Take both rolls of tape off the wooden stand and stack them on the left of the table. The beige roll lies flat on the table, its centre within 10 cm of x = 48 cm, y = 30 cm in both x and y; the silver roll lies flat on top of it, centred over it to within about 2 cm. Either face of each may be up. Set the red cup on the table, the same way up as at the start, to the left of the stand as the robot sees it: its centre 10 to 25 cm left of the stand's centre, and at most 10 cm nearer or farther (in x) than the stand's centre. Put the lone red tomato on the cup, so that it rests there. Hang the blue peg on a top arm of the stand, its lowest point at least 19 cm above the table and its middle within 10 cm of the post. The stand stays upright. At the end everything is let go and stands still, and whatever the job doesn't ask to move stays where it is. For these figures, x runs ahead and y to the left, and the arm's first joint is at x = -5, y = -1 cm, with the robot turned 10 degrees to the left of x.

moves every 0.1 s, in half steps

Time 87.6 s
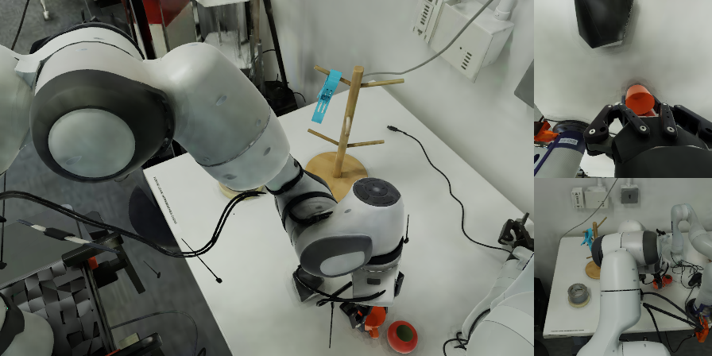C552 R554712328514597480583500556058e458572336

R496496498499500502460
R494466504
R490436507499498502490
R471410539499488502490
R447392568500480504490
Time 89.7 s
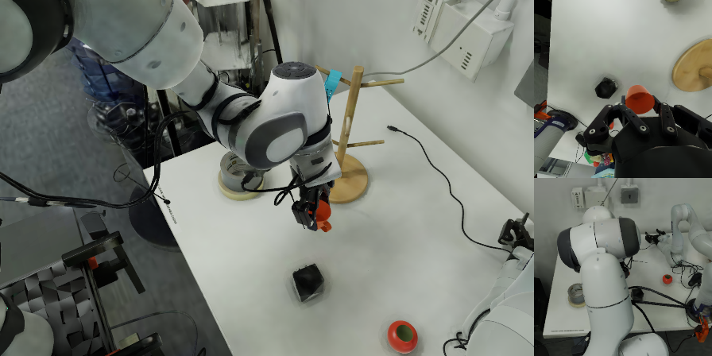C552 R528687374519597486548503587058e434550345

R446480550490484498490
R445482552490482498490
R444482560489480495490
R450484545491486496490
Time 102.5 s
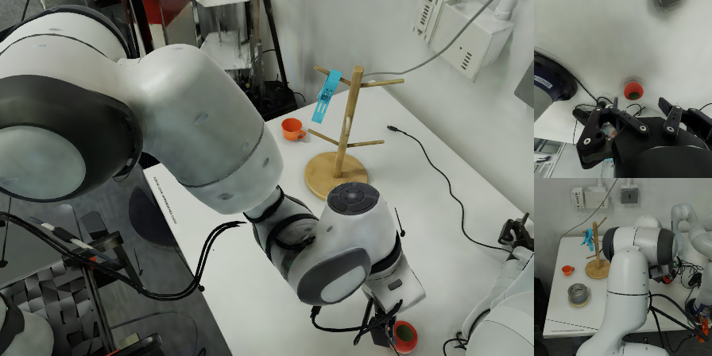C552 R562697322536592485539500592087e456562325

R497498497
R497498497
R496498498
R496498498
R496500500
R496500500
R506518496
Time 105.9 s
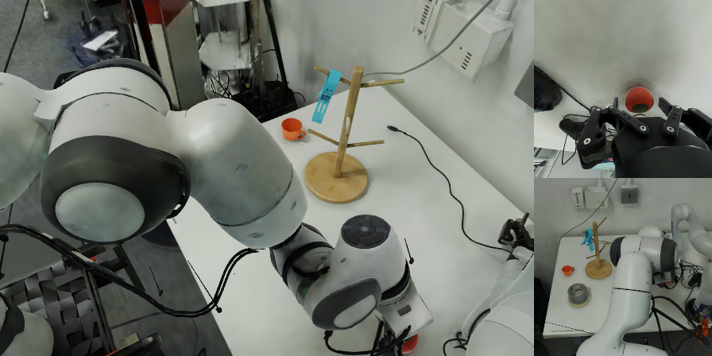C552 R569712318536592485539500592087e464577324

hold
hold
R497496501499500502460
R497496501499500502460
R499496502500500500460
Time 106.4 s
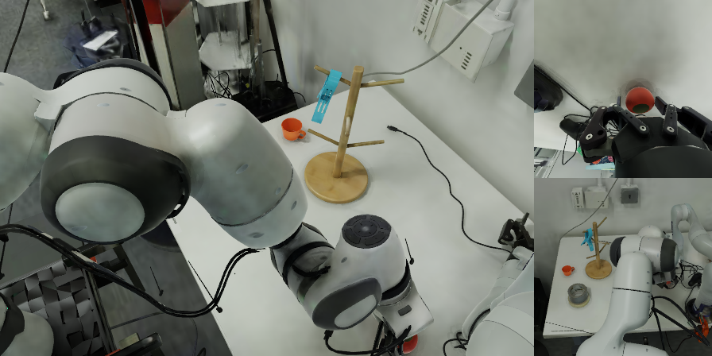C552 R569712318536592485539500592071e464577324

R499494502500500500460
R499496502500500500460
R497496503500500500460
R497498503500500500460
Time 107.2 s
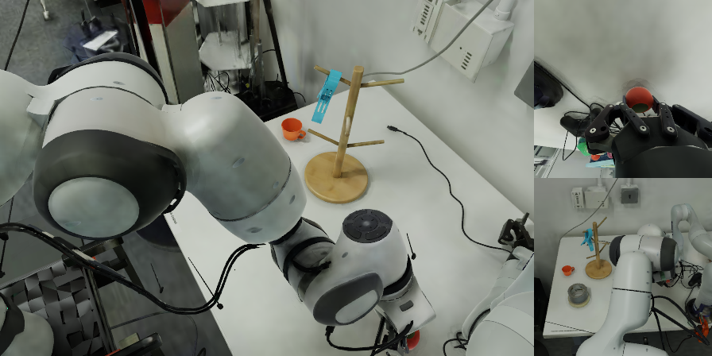C552 R569710319537592485539500592054e463575324

R432408572502496501490
R419426586
R414446586501496503490
R419464575
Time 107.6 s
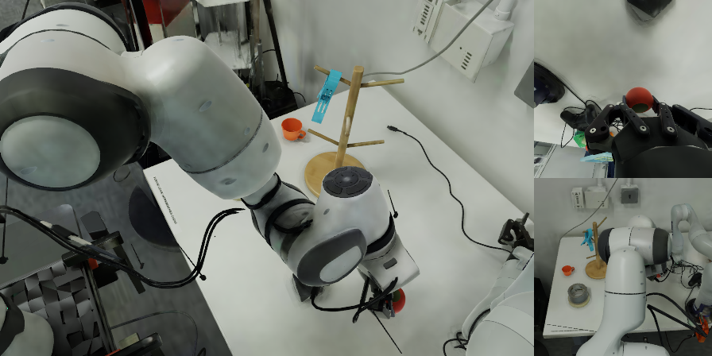C552 R561698334537592488534498594054e455563330

R439478547500500500490
R444482540
R447482544501502498490
R445480556502500496490
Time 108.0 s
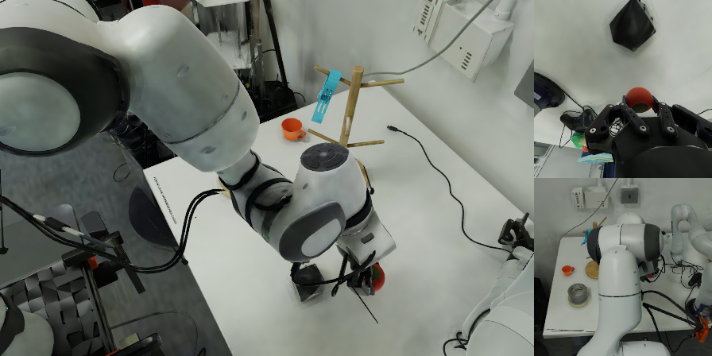C552 R553696343536593489532499595054e450559334

R456482548
R456482552504500495490
R455480554504500495490
R452480561504498495490
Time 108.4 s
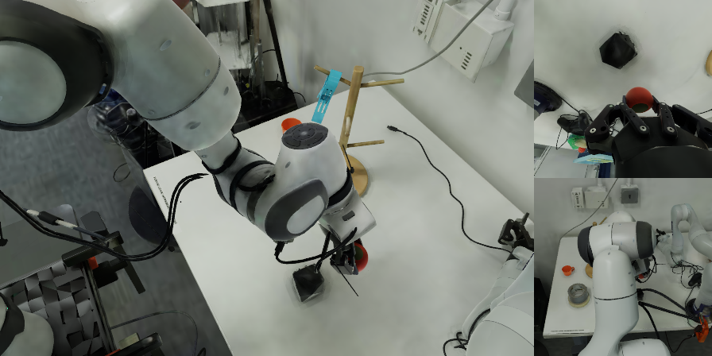C552 R547694352535593490530498595054e446556338

R459482550503500495490
R458482553503500493490
R456482557503500493490
R453480564505498494490
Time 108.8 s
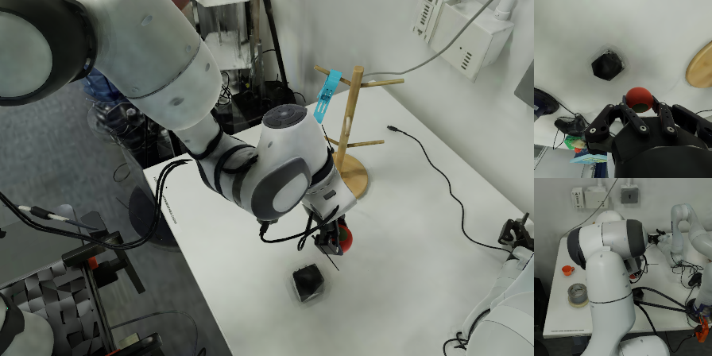C552 R539692363536593492528498596054e440554343

R462482553505498494490
R462482553505498494490
R461484555505498494490
R457484564505498494490
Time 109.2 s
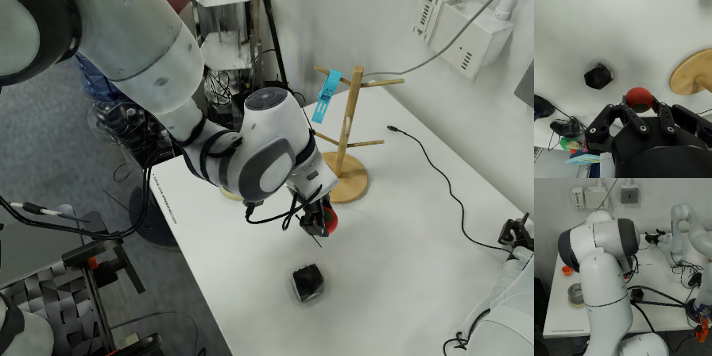C552 R532691373536593494526496597054e435552347

R464486554503498495490
R462486558503498495490
R462486558503498495490
R457486564503498495490
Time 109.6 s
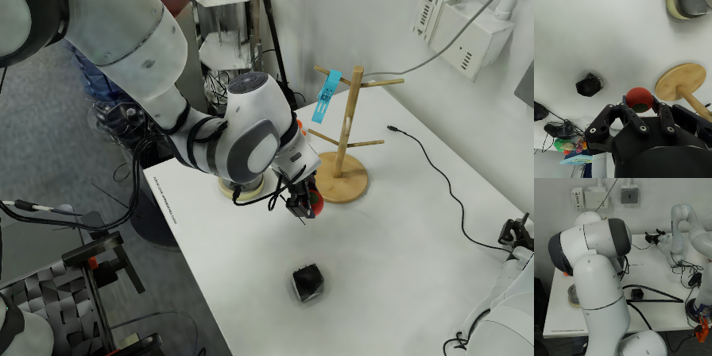C552 R526690384537593496523495597054e430551350

R464488549
R465490552503498495490
R466490555502498496490
R462490564502496496490
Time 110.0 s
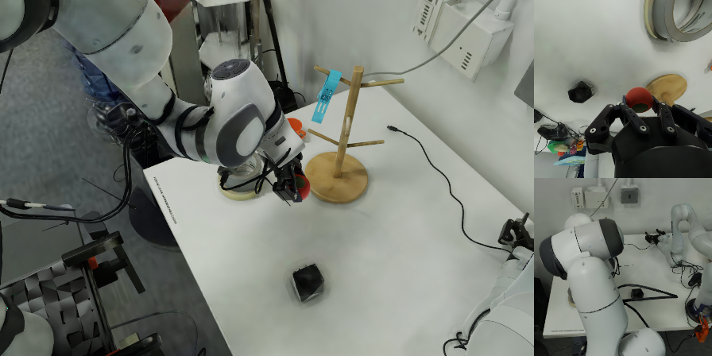C552 R519690394538593499520493598054e426551354

R472490551
R477490560500498496490
R484490568500498496490
R487490580500498496490
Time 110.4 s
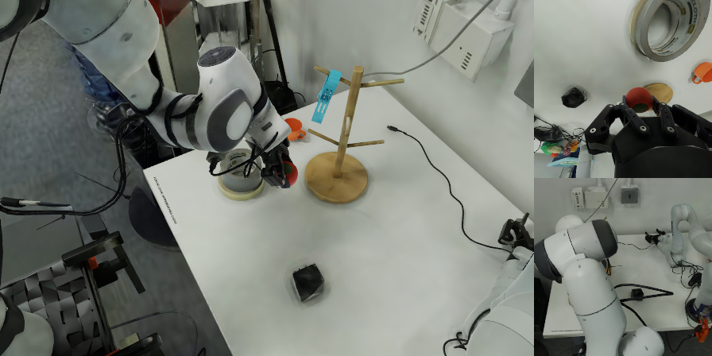C552 R513689403538593500516493598054e423551356

R495492568
R500496577500498496490
R506502582498498495490
R511506595498498495490
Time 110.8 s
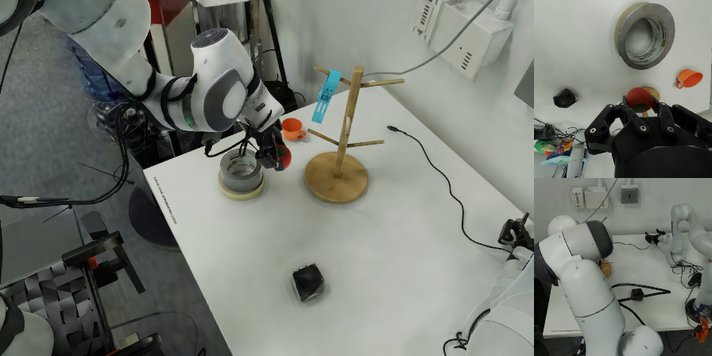C552 R510687414538593501513494599054e420552358

R513510581
R520512586498498495490
R525514589
R531512600497498497490
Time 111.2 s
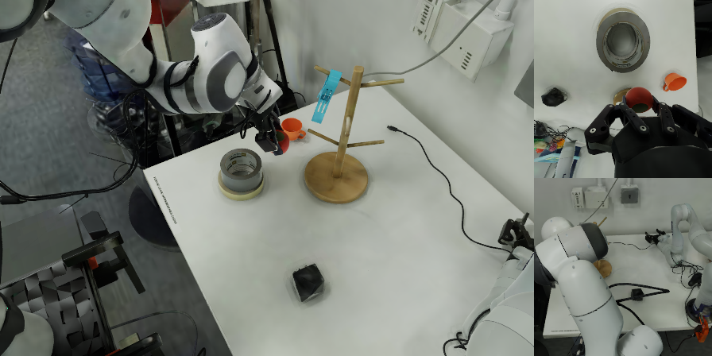C552 R510686426538592500510495599054e420555362

R529514586
R534514588499498497490
R541516592497496497490
R547516599497494497490
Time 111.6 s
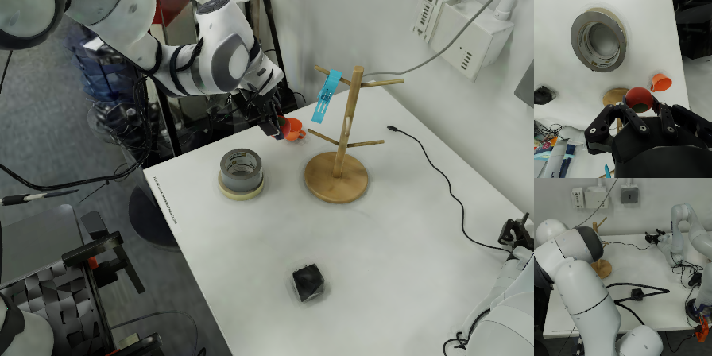C552 R511686438539592500509497600054e421561366

R546516583
R548526586496496498490
R549532584496496498490
R550534587496494498490
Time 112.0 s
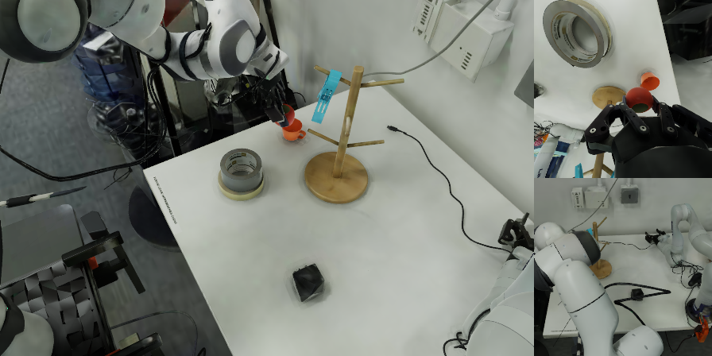C552 R514686448538592498506499600054e424568370

R548536582
R542532561
R538538546
R533542533
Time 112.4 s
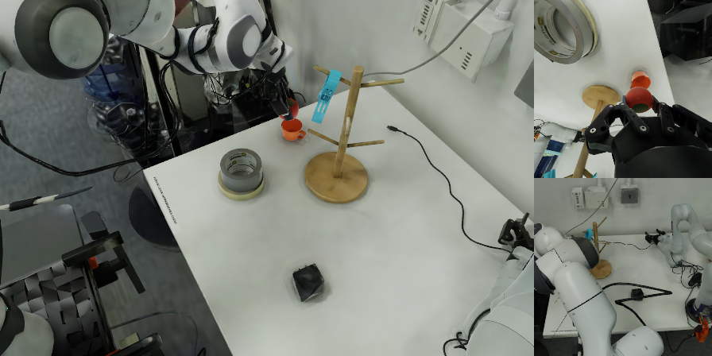C552 R517689456539592498504500600054e426577373

R528544526
R525542522
R523538522
R522534519
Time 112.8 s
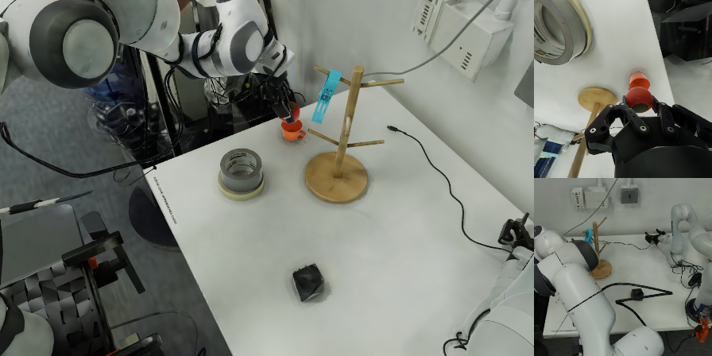C552 R518693457539592498504501600054e428581375

R520532518501498498490
R520532518
R519528516
R520522514
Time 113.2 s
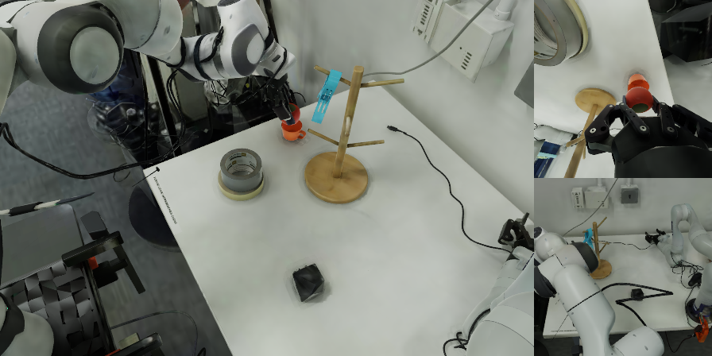C552 R518696459539592498503501600054e428584375

R519518511
R517514510
R516514509
R516514509
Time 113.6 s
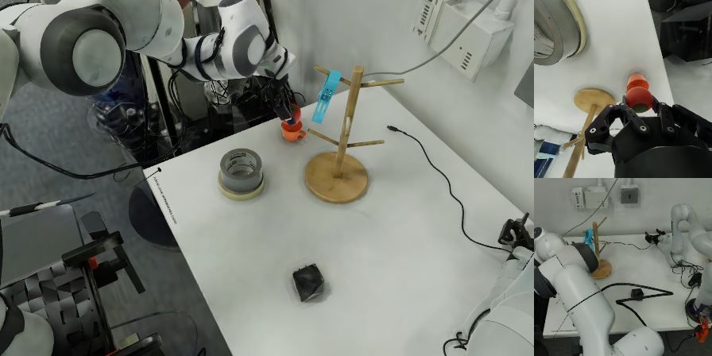C552 R519696459539592498503501600054e429585375

R514514509
R511510505
R506506505
hold
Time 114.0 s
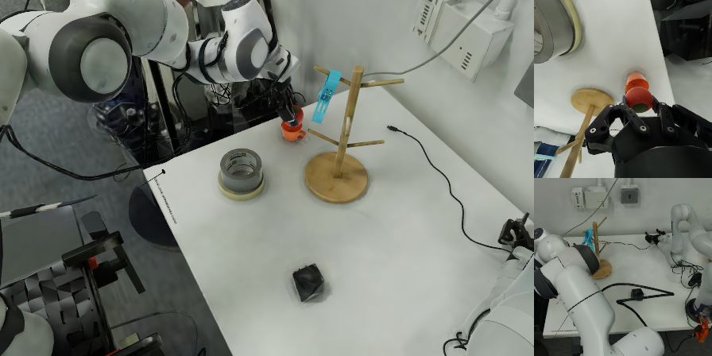C552 R520698460539592498503500600054e430588376

hold
R498496499
R497496497
R498498495
R498498495
R498498495
R498498495
R497498497
R497498497
R497506497
R497512497
R497518497
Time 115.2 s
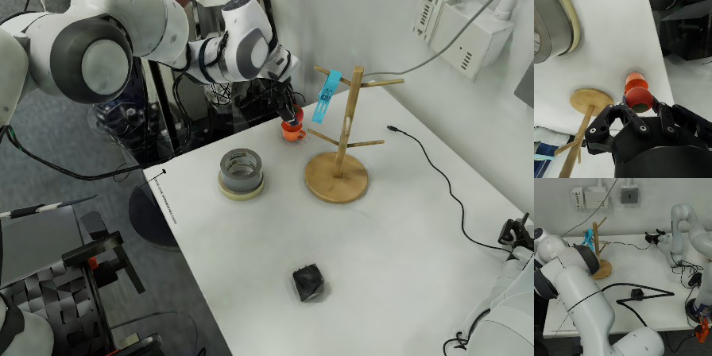C552 R520699460539592498503500600054e430589376

R496520498
R498522499
R497524501
R498524504
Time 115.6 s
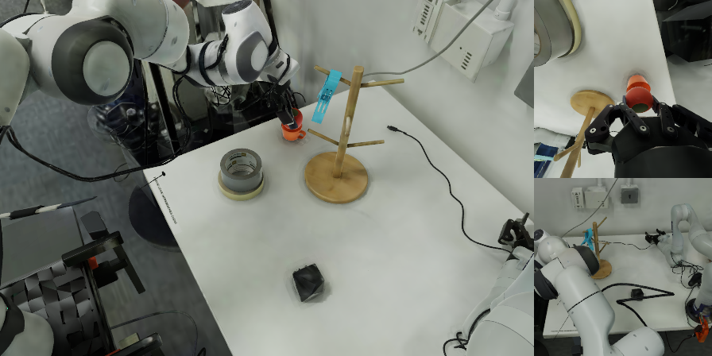C552 R520701459539592498503501600054e430589376

R500520504
R501514507
R503508508
R504506511
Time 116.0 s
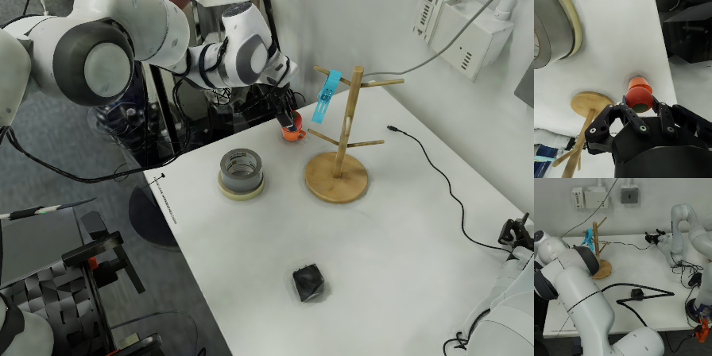C552 R519702459538592497503502600054e430590376

R504506511
R504506511
R504506511
R503504508
R504502506
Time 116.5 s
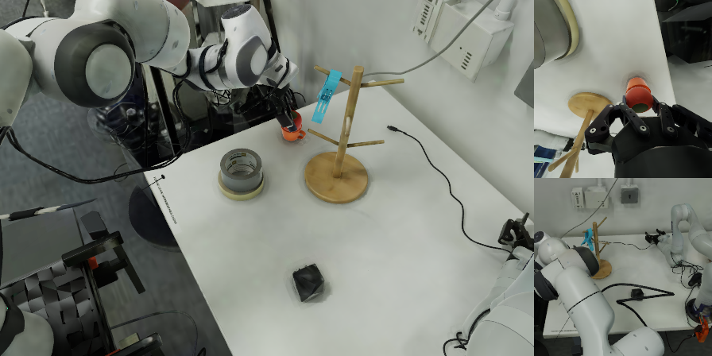C552 R519703460539592498503501600054e430591376

R503500503
R504498502
hold
hold
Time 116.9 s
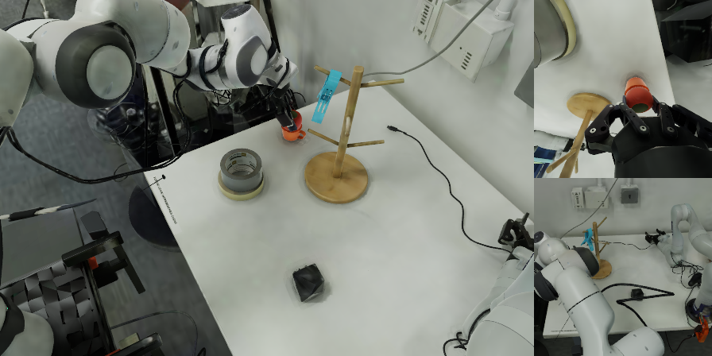C552 R520703460539592499503500600054e430591376

hold
R502498496
R502498496
R502500496
R502500496
hold
R502498496500500500534
R502498496500500500534
R501498498500500500534
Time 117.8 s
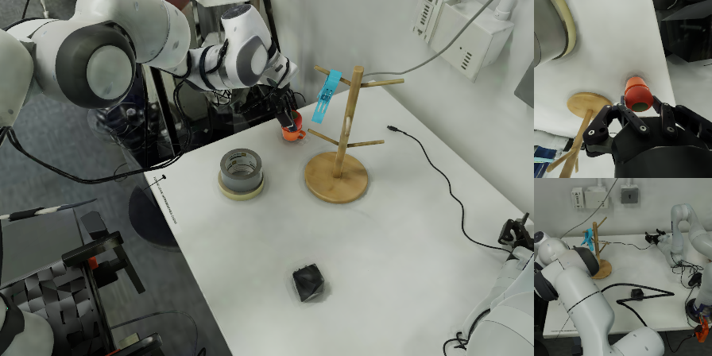C552 R520703460539592499503500600062e430591376

R499498497500500500526
R494474499500500500517
R487448499500500500509
R478408499
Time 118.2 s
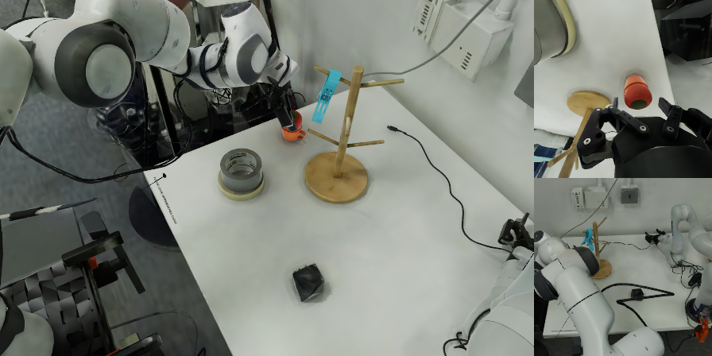C552 R521700461540592500503499600087e430589376

R469376495
R459372488
R455380479494502504500
R457422474493502506500
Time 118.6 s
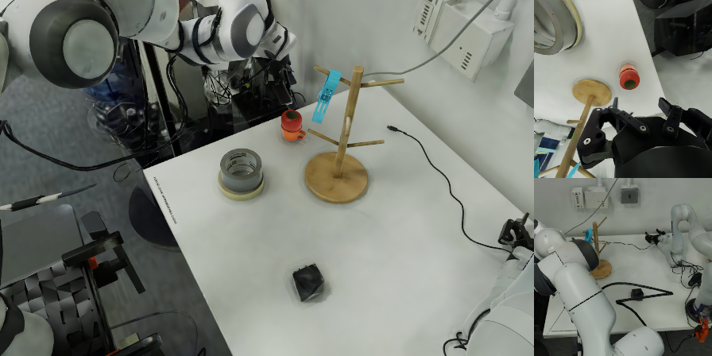C552 R520685464542591501503497600087e428580374

R464460472493502506500
R471488471493500506500
R477500474494500504500
R479502479494500504500
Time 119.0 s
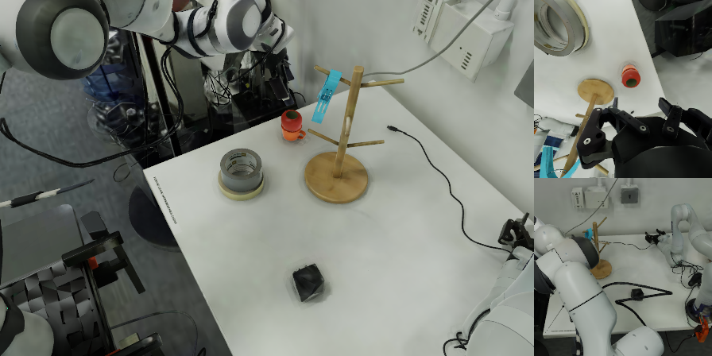C552 R517680462540591500504498600087e426576373

R481496484
R484492488
R489490490
R493492492
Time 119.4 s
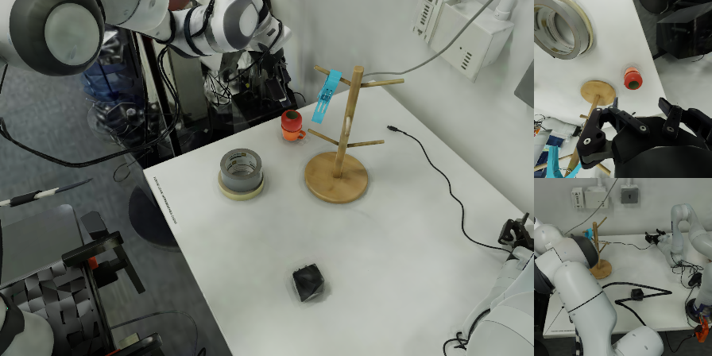C552 R515680460540592499504500600087e425574373

R498496495
hold
R502504501
R503504503
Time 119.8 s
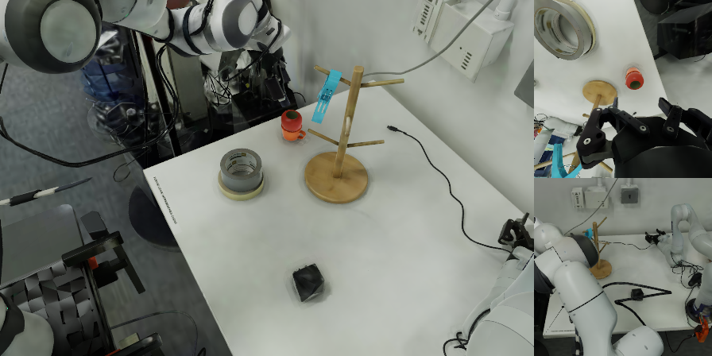C552 R515679460539592498504500600087e425573372

R502504505
R502502505
R502502505
R502502505
R502502505
R502502505
R502502505
R502502505
R502502505
R502502505
R503502503
R503502503
R503502503
hold
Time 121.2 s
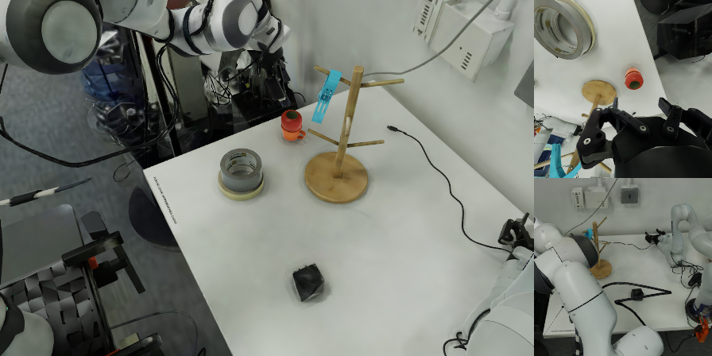C552 R515679460540592498503500600087e425573373

hold
hold
hold
hold
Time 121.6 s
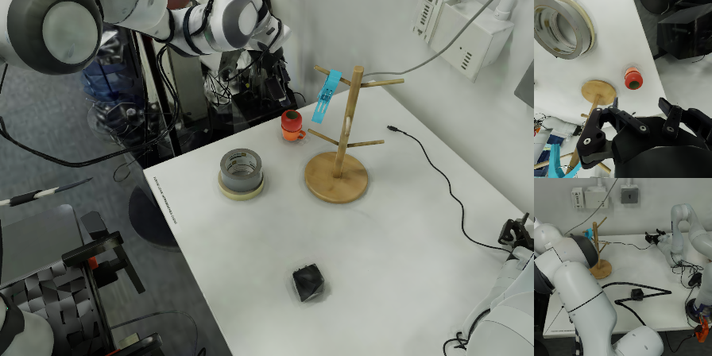C552 R515680460540592498503500600087e425574373

done
